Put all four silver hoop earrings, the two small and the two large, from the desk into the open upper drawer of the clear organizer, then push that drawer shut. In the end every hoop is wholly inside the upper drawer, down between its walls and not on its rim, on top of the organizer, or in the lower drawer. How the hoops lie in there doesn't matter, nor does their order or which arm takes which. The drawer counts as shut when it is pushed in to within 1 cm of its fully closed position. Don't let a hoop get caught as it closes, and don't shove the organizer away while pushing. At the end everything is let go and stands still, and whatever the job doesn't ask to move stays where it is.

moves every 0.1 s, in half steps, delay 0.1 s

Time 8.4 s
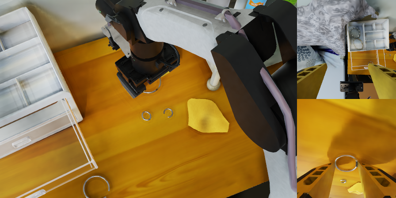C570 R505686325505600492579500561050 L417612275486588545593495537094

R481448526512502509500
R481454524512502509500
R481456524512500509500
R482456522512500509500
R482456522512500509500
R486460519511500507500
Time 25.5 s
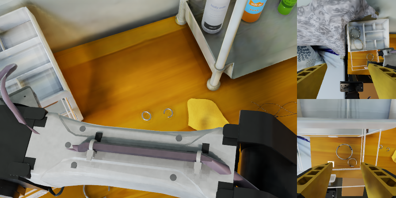C570 R465654281490595528589496546061 L417612275486588545593495537094

R545450471529502522500
R545470479532504519500
R545482479538506521500
R556496476543506524504
R549500478546504529500
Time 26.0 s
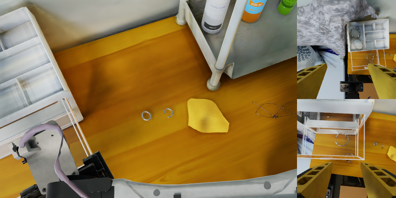C570 R474653271476585547587497549063 L417612275486588545593495537094

R540518498548506530500
R530532510548508528500
R523544523547508525500
R517548528547506525500
R514532526539506517500
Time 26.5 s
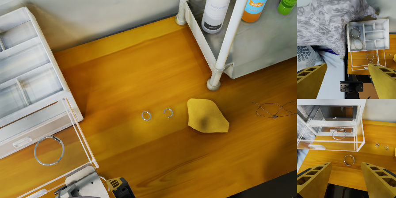C570 R478665270460563567587503548065 L417612275486588545593495537094

R516538525528504504500
R508536523518504501500
R507540521513502497500
R508534517512502495500
R504526516510500494500
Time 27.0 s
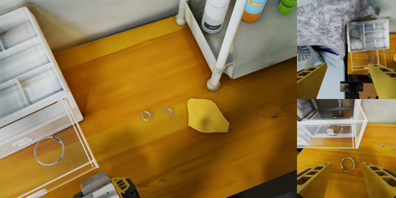C570 R479675272460554574588501547065 L417612275486588545593495537094

R500520515507500496500
R502518515505500495500
R504516518505502495500
R504514518504502495500
R501514519504502495500
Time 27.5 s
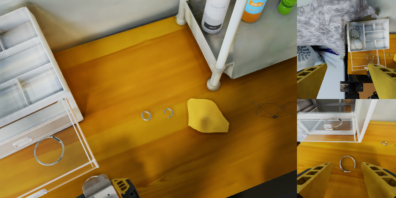C570 R478680273459553574588500548065 L417612275486588545593495537094

R502514517
R504514518
R505508514
R503504513
R501500511
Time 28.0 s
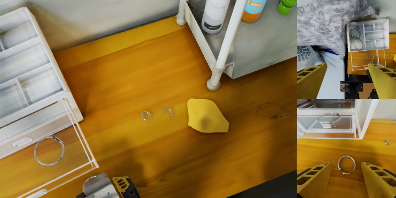C570 R478682273459552575588500548065 L417612275486588545593495537094

R501500511
R501498511
R501498511
R502498509
R501498504
hold
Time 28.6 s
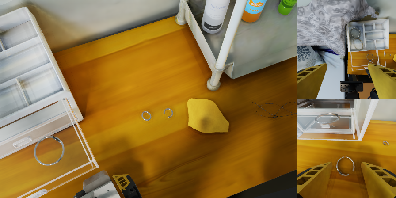C570 R479682275460552575588498548065 L417612275486588545593495537094

hold
hold
R497506503
R494512507
R492518506500500500495
R495522505501500498495
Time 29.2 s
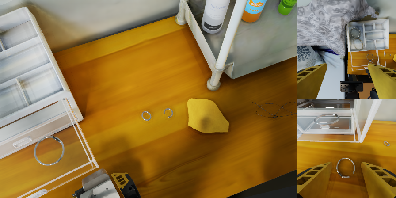C570 R478683276460552576588499547063 L417612275486588545593495537094

R498518501
R498516499
R498516501
R498518499
R502520501
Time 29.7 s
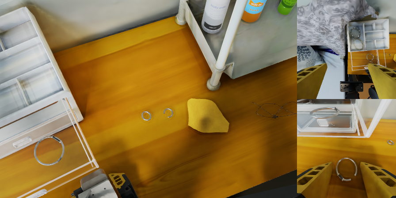C570 R477686276461552576588499547061 L417612275486588545593495537094

R502516499
R502512499
R504512499
R504512499
R504512499
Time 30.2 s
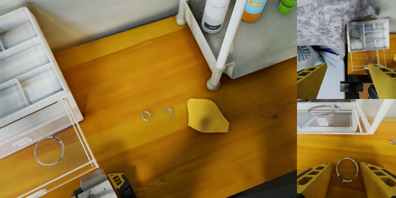C570 R477686276460551576588499547060 L417612275486588545593495537094

R504512499
R504510499
R505510497
R507510498
R505510497
R505510497
R504510499
R504510499
R505510497499498498495
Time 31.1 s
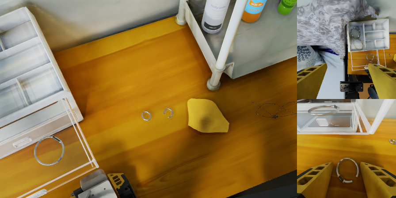C570 R476686276460551576589500547060 L417612275486588545593495537094

R505510497497498497495
R505508497497498495490
R503508497497498497490
R501506496497498497490
R503506497497498497490
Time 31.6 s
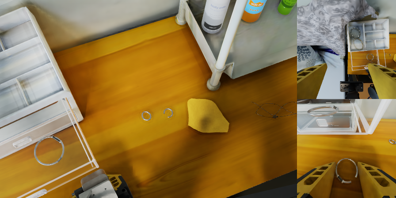C570 R476686277460550577589500546047 L417612275486588545593495537094

R501506496497498497490
R501506496497498497495
R501506496497498497495
R501494496497498497495
R501480496497498497505
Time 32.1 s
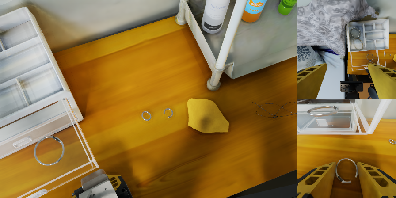C570 R477686277460550577589499546047 L417612275486588545593495537094

R502458492
R497440487
R485442486496498514500
R470446488498500522500
R467448493501502525500
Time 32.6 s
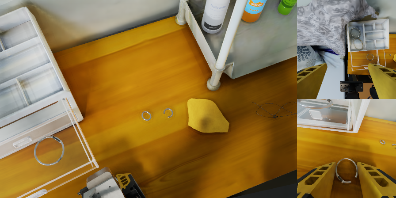C570 R482686276466557575587489548047 L417612275486588545593495537094

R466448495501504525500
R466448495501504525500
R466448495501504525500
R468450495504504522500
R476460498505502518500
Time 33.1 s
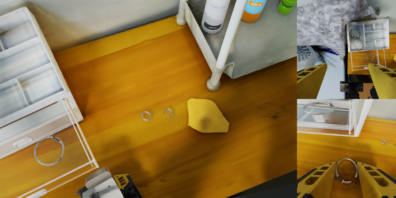C570 R480683275463556574588495548047 L417612275486588545593495537094

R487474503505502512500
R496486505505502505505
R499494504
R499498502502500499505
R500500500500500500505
